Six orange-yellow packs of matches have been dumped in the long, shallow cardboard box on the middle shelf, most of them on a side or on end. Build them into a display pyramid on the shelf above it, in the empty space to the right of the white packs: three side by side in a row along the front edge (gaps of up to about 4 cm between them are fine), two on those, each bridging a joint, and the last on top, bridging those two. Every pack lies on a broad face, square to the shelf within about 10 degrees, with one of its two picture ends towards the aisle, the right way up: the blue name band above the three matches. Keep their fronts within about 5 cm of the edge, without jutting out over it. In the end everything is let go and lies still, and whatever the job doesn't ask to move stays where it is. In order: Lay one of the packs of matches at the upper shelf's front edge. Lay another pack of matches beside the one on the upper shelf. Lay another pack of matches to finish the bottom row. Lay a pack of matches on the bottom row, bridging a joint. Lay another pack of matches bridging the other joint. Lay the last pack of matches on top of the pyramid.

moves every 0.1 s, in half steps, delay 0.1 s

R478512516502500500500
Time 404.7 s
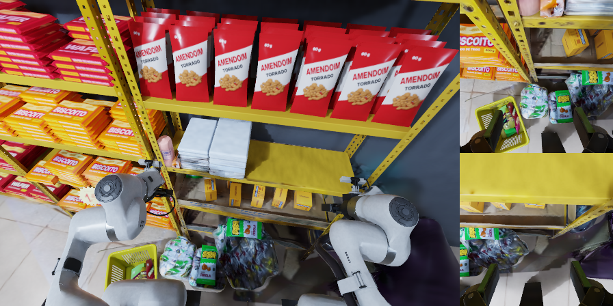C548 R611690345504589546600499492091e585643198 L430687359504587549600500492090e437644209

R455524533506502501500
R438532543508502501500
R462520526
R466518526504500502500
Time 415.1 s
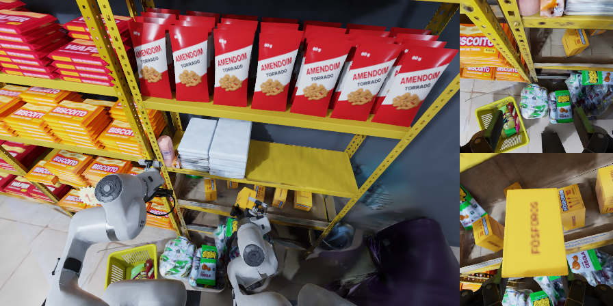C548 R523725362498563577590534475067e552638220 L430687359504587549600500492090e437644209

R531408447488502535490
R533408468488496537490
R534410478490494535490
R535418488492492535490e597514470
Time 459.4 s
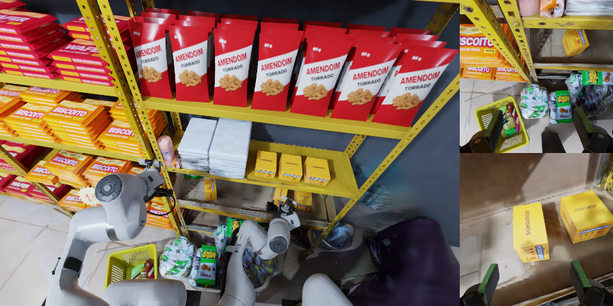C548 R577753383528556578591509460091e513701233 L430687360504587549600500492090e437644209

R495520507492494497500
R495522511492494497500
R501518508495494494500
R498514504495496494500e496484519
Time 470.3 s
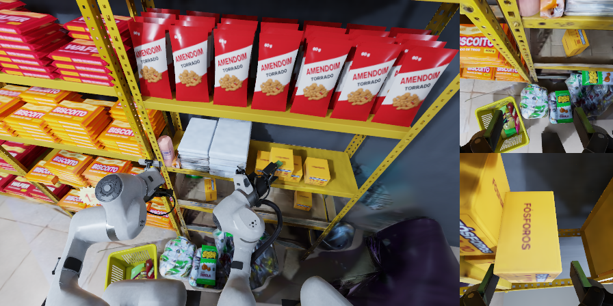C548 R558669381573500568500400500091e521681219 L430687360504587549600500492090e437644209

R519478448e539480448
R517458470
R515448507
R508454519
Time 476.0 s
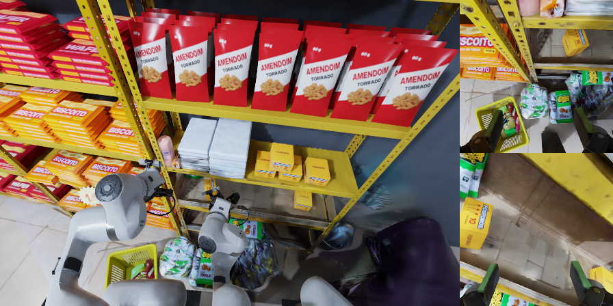C548 R503728383519548585585448511091e524664226 L430687360504587549600500492090e437644209

R463544516496498521500
R456558525494498525500
R462554538492498525500
R458550537491498527500
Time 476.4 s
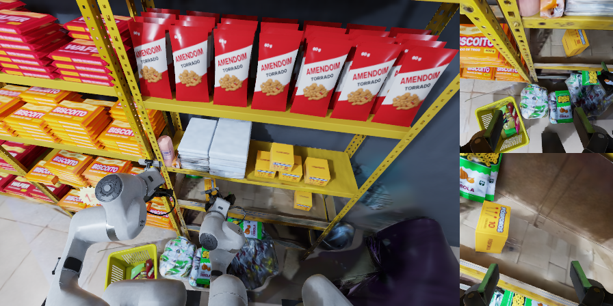C548 R495737386511553584591461513091e521663234 L430687360504587549600500492090e437644209

R463544528492498523500
R467538530492500521500
R467536528492502521500
R469528527492500519500
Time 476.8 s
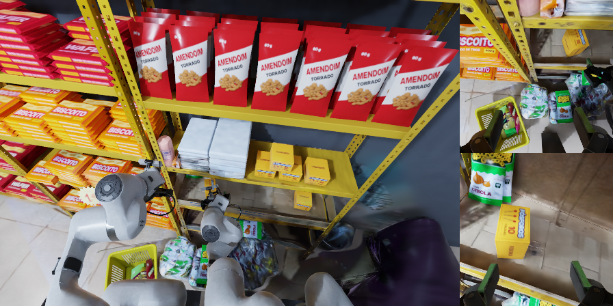C548 R487745392500559581596478515091e519660247 L430687360504587549600500492090e437644209

R482520524495500513500
R487518515495500513500
R487512513493502511500
R488508517493502511500
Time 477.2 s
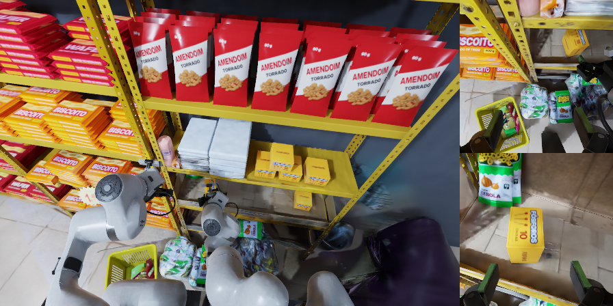C548 R483749396495561579598488516091e519658256 L430687360504587549600500492090e437644209

R490506517495500507500
R491510511497500506500
R493510511497500506500
R493508513497500506500
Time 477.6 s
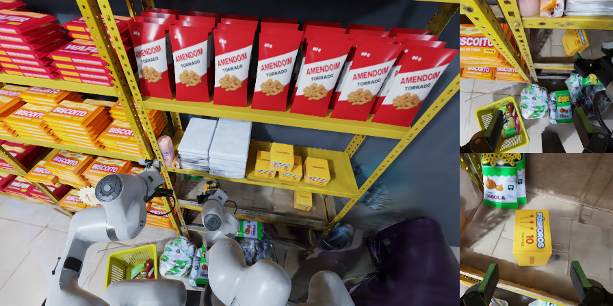C548 R480750398491564576599496515091e521656263 L430687360504587549600500492090e437644209

R493508513497500506500
R497506508
R500506502
R502502500
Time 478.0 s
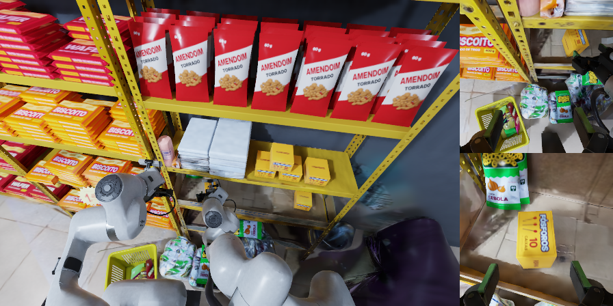C548 R479751400489565575599500515091e521655267 L430687360504587549600500492090e437644209

R504502502
R504502502
R504502502
R504502502
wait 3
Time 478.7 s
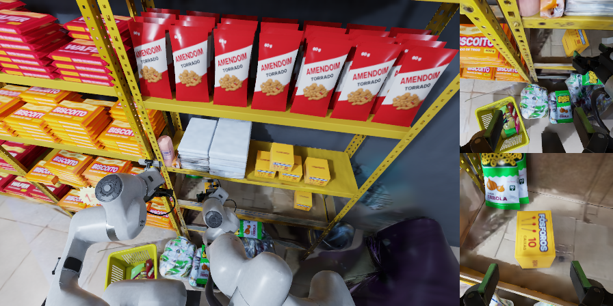C548 R479751400489565575599500515091e521655267 L430687360504587549600500492090e437644209

hold
R496518522
R494534543
R493540553
R493520531
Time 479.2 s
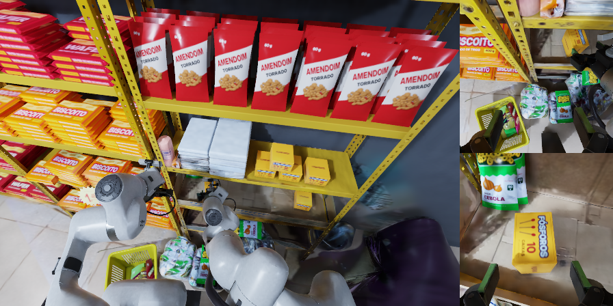C548 R479756405489565575599499515091e520658271 L430687360504587549600500492090e437644209

R491512515
R493514515
R496520522
R496518522
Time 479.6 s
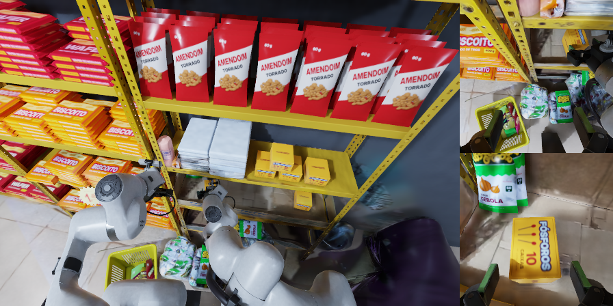C548 R478758409489565575599500515091e519661276 L430687360504587549600500492090e437644209

R493512513
R497510510
R497510512
R497510514
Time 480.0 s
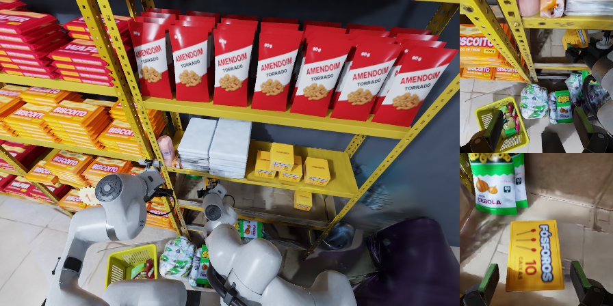C548 R478762412489565575599500515091e519664279 L430687360504587549600500492090e437644209

R495510515
R497506508
R498504504
hold
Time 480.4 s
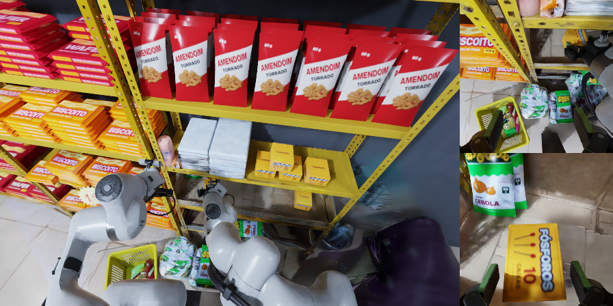C548 R478763414489565575599500515091e519666281 L430687360504587549600500492090e437644209

hold
hold
R498500500500502500460
R498498500500502500460
R500498500500500500460
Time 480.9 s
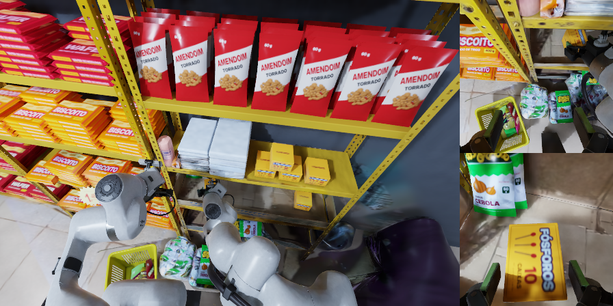C548 R477763414489565575599500515082e519666281 L430687360504587549600500492090e437644209

R500498500500500500460
R501490494504500500460
R503480490508500501460
R504456478519500504460
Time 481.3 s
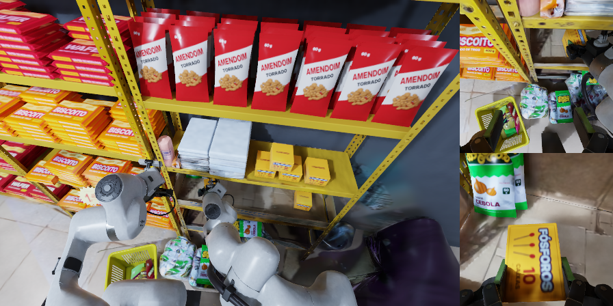C548 R477762414489564576599499515067e518667279 L430687360504587549600500492090e437644209

R505444471524502504490
R504460479518502502490
R501488492506502499490
R505500510
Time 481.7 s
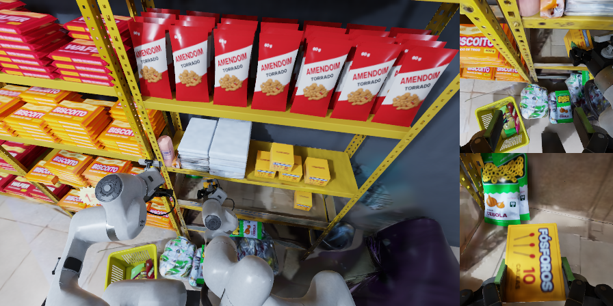C548 R477754409488554583599499514067e514669269 L430687360504587549600500492090e437644209

R503496512
R496498498
R495498494
R502496500
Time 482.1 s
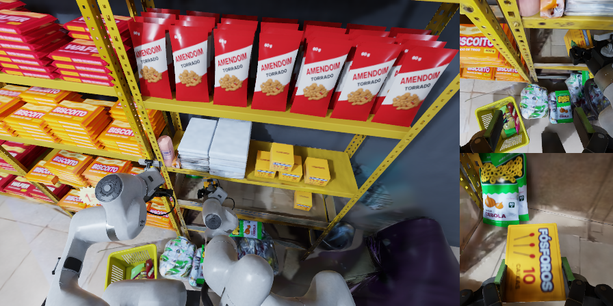C548 R478754410488554583599499514067e515669269 L430687360504587549600500492090e437644209

R502498502
hold
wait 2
R504468478514492495490
R508436457525484489490
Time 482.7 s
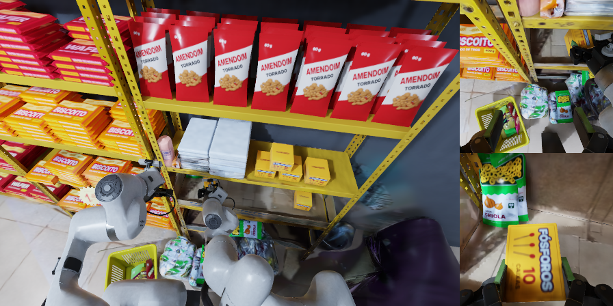C548 R478753410488553584599498516067e515669267 L430687360504587549600500492090e437644209

R519416428529480485490
R524422419524482479490
R528420419518482480490
R528422417512480481490
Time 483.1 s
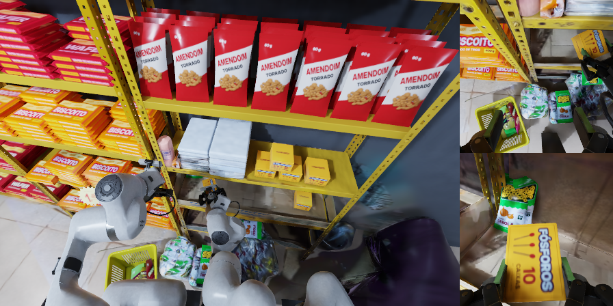C548 R481737397481539590594482528067e516666252 L430687360504587549600500492090e437644209

R527424415508480479490
R530422419508480477490e557436426
R528422417508480477490
R530422417508478479490
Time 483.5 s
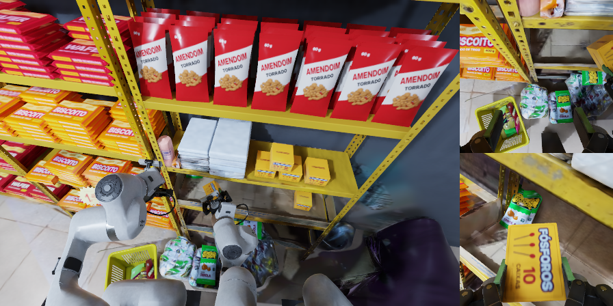C548 R486721380474536589585465539067e525654236 L430687360504587549600500492090e437644209

R530418425508476479490
R527414429508476479490
R529408435510476479490
R532406436510476479490
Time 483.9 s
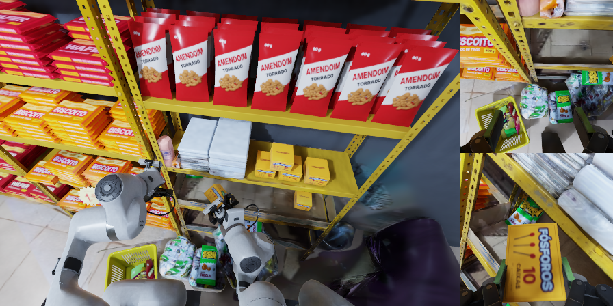C548 R491704365464535587571449550067e544641224 L430687360504587549600500492090e437644209

R539404448512478481490
R544404457514478480490
R553404470516480482490
R562404478517484486490
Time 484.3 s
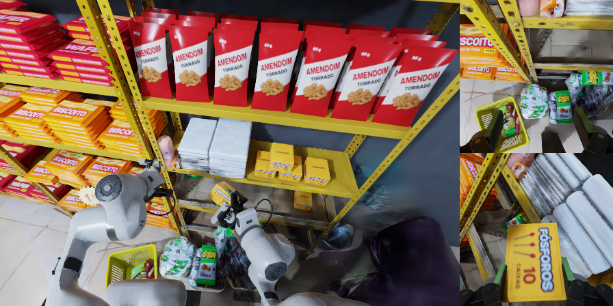C548 R499684355455532583553435554067e568633215 L430687360504587549600500492090e437644209

R573410486517488488490
R577414490519490488490
R586424497519492488490
R589426503519494490490
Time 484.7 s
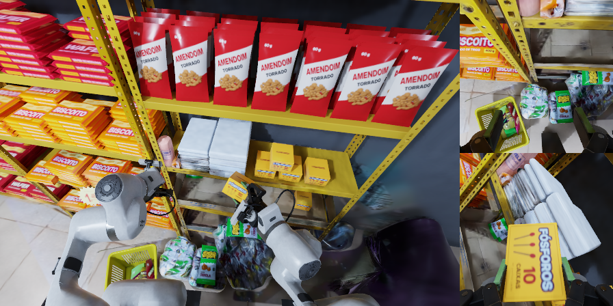C548 R514666353451525583542423548067e591632210 L430687360504587549600500492090e437644209

R593434509517496490490
R594436511519498492490
R581448510515498492490
R567460509514498495490
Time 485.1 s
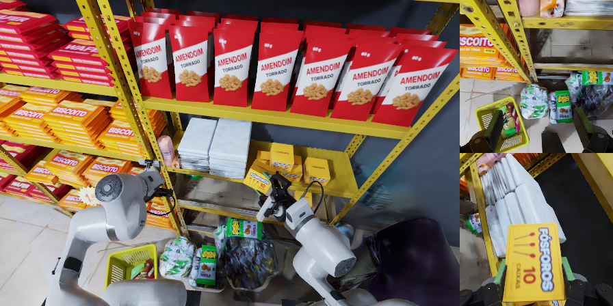C548 R533653355451517585535415538067e608636208 L430687360504587549600500492090e437644209

R559466510512498495490
R541474506510500497490
R543478508510500495490
R551476509511498493490
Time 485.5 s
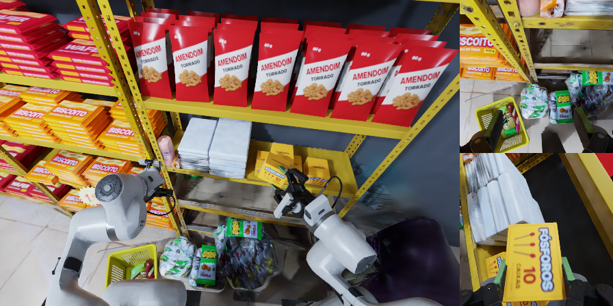C548 R544647357451513586532411532067e618640208 L430687360504587549600500492090e437644209

R572468515514498495490
R543480508508498497490e541516508
R541486510508498495490e529510509
R556488514511500493490
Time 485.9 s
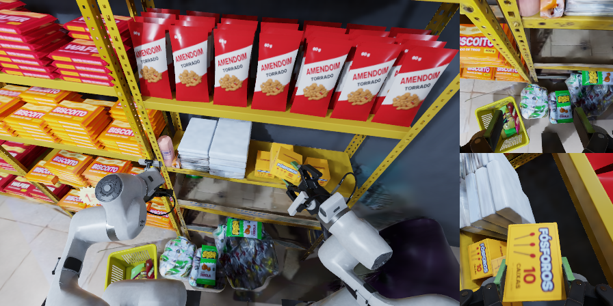C548 R554644360451509586528408526067e626643210 L430687360504587549600500492090e437644209

R576482520515498492490
R541490512510496495490e560530518
R538502514509494493490e575540526
R550512519513494489490
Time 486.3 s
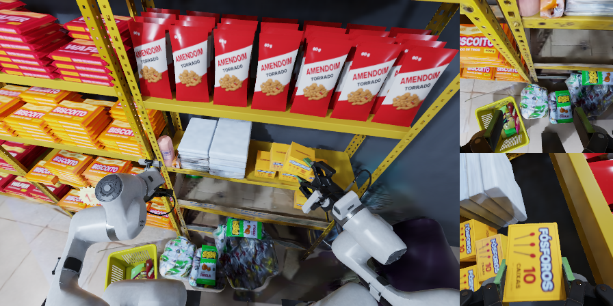C548 R566642363450505586522404518067e635647214 L430687360504587549600500492090e437644209

R573518523515492490490
R544506514510492495490e536510533
R532518517507492493490e520494536
R534536521511490487490
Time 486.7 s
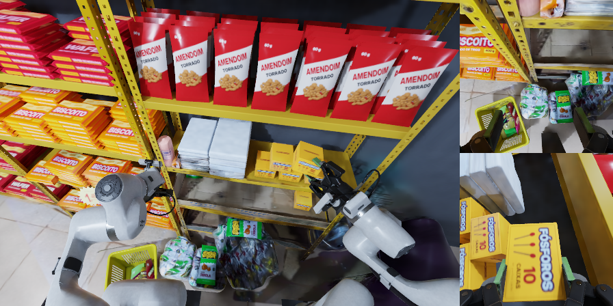C548 R576645367447501585516402512067e646653220 L430687360504587549600500492090e437644209

R545554524513486489490
R530532515509490493490
R518532518507492493490e542532536
R514542515507492493490e546542534
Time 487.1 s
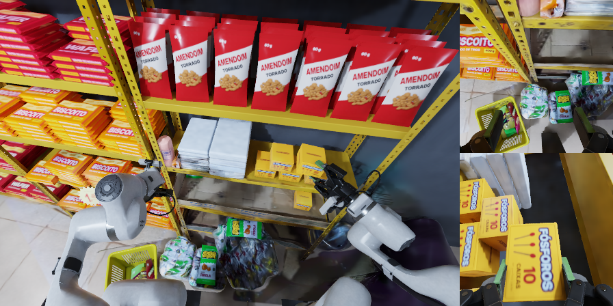C548 R583654371441500581506400505067e651652229 L430687360504587549600500492090e437644209

R520552516506490495490
R514534515506492495490
R511518509504496496490e520520520
R511518505e525536511
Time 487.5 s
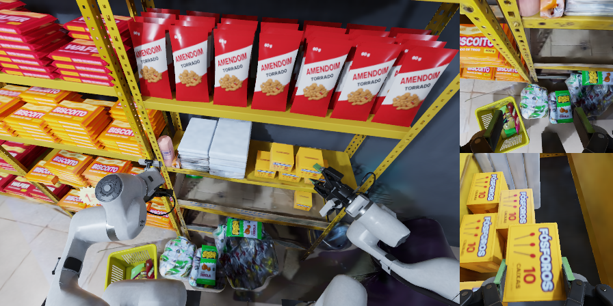C548 R586663374437500577501400502067e657657235 L430687360504587549600500492090e437644209

R505520506502498500490
R501518508
R503512506
R507510505502498500490
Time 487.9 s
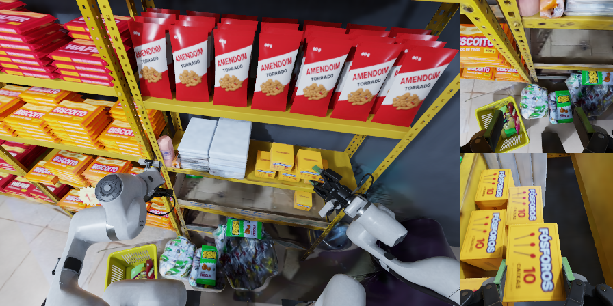C548 R586667375436500577501400501067e660662237 L430687360504587549600500492090e437644209

R504512504e517528510
R502510504e519532512
R503508506
R502504502
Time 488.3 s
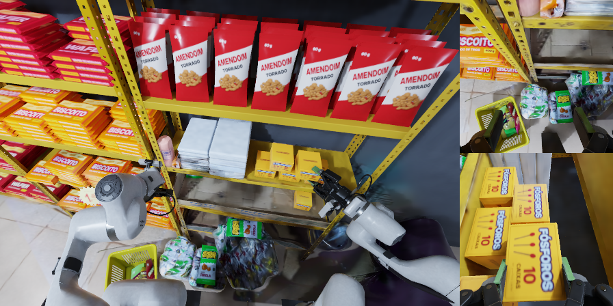C548 R587669376435500576500400500067e662665239 L430687360504587549600500492090e437644209

hold
hold
hold
R502498500500498500524
R502498500500498500524
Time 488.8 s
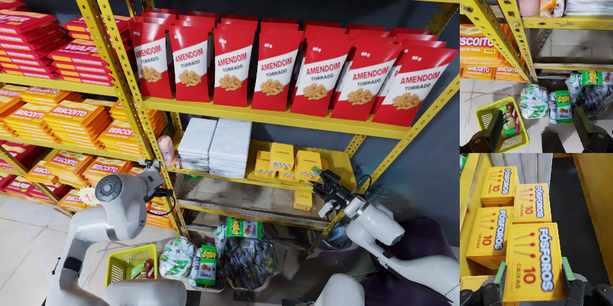C548 R587670376435500576500400500067e663666239 L430687360504587549600500492090e437644209

R500498500500500500524
R498500500500500500517
R483498474500500500508
R471498449
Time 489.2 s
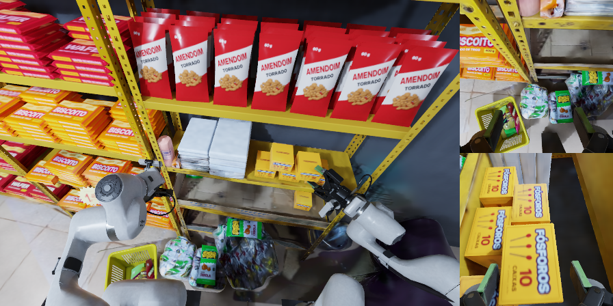C548 R587669376435500576500400500091e662666238 L430687360504587549600500492090e437644209

R471476457e487504455
R482458484e486486477
R491444511
R491452515
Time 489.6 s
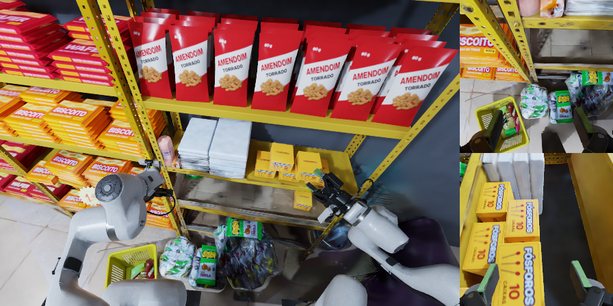C548 R582664369435500576500400500091e660666232 L430687360504587549600500492090e437644209

R504474516
R508492517
R504502524
R501500528
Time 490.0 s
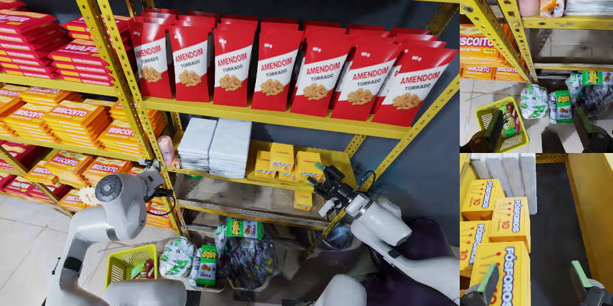C548 R582659372435500576500400500091e658660235 L430687360504587549600500492090e437644209

R502500524e513510525
R504502518e510510519
R506502516
R504500518
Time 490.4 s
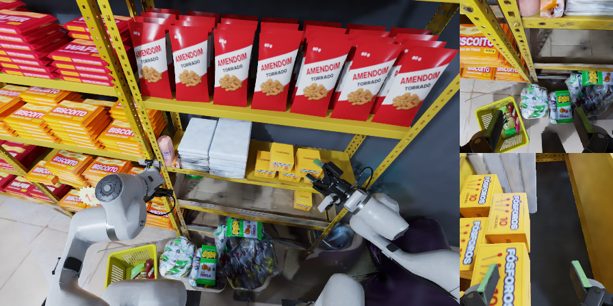C548 R582659377435500576500400500091e661662240 L430687360504587549600500492090e437644209

R502500516
R504500516
R503500514
R501500508
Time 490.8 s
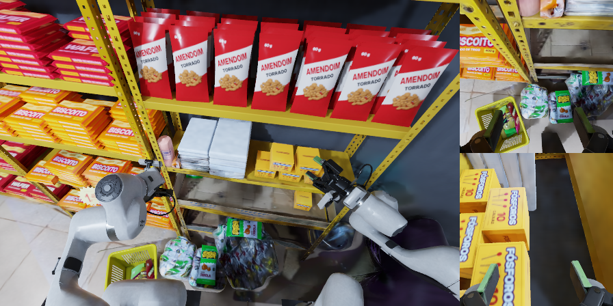C548 R583659380435500576501400500091e662662243 L430687360504587549600500492090e437644209

R500502504
hold
hold
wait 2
R497528486492502505460
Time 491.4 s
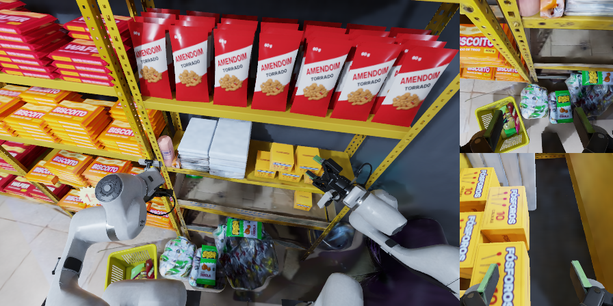C548 R583659380435500576500400500091e662662243 L430687360504587549600500492090e437644209

R493552473487504509460
R490566459485506512460
R495542468491504509460
R495542474489504507460
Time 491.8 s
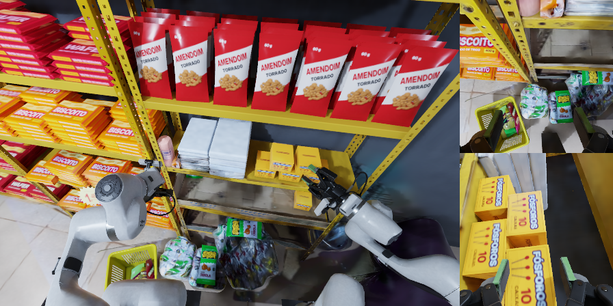C548 R582667376437502577506400508068e663667238 L430687360504587549600500492090e437644209

R494550479485504510460
R493568471481506512460
R497546474489504509460
R502546482489504509470
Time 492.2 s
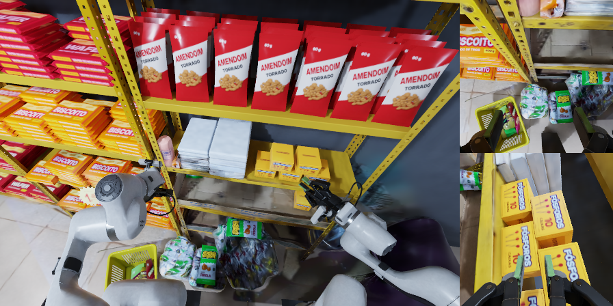C548 R581680370439507579514403519026e663672232 L430687360504587549600500492090e437644209

R501556488483504512479
R498572482479506512488
R500544484489504509500
R505544489489506509500
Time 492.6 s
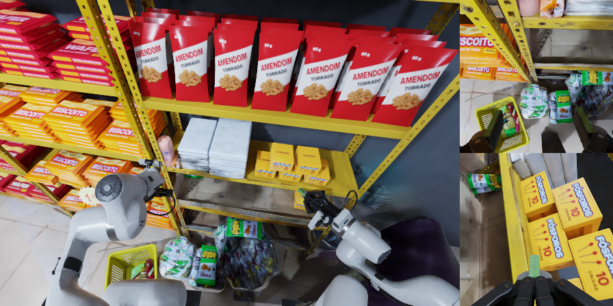C548 R581692367441512580522407530000e663677228 L430687360504587549600500492090e437644209

R506558495483508512500
R503574494479508512500
R501538492489504507500
R508538499489506507500
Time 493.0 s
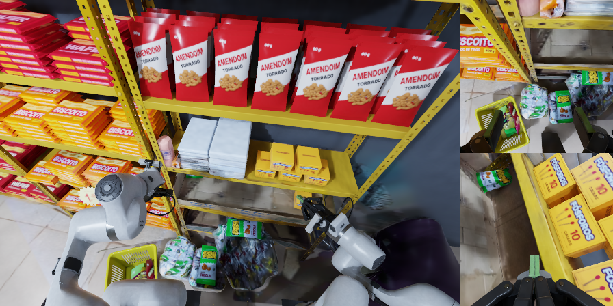C548 R583704366444517581530413540000e663682225 L430687360504587549600500492090e437644209

R511552505483510512500e503538492
R511570505481512512500
R511562509483514512500
R518562514481516510500
